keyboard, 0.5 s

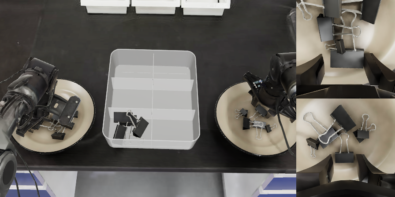R 318 810 482, 7 99 14, -63 -6 77, 36. L -285 803 447, -29 95 6, -32 -4 -95, 54. Camera 853, 1 84 53, 100 -1 0

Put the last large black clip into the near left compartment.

R> a12 r32 s2 i3 q3 x10 L> r30 s1 i2 e1 x11
